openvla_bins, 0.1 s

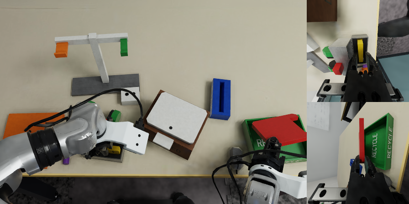R 282 96 617, 49 -50 71, 11 85 52, 12. L -119 114 648, 3 49 87, -13 87 -48, 22. Camera 677, 0 -46 -89

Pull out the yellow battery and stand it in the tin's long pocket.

128 130 132 128 128 128 0 128 126 124 128 128 128 72
